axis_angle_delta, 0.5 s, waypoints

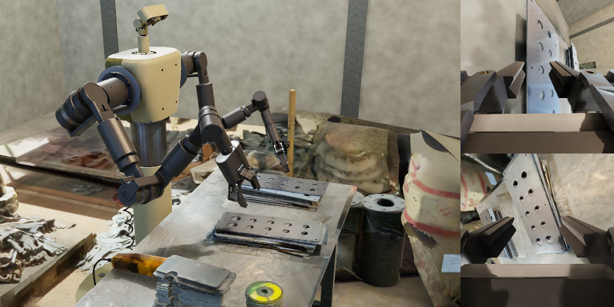R 485 -224 198, 24 41 -88, -28 -84 -47, 66. L 456 353 84, 50 -66 -56, -1 -65 76, 37. Camera 948 -1674 900, -32 88 -34, 94 34 0

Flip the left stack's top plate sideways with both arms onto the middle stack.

right position: -0.3 2.6 -2.2; rotation: -0.51 0.28 -0.81 11.2; gripper: 5.7
left position: -0.8 -1.6 -2.6; rotation: -0.02 -0.06 1.00 0.6; gripper: 4.0
